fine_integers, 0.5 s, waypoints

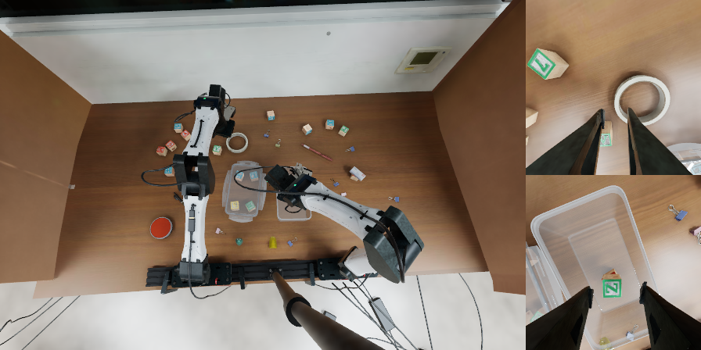R 253 -87 93, 28 -14 -95, -41 -91 1, 57. L 540 170 59, 16 -6 -98, -32 -95 0, 27. Camera 15 41 918, 36 -2 -93, -5 -100 0
25292,-8742,9261,29591,-6399,4762,5680,53985,17030,5871,30577,-5074,2669,2681

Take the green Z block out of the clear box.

25093,-8420,6910,30010,-6242,4138,5606,53983,17059,5900,30595,-5056,2679,2624
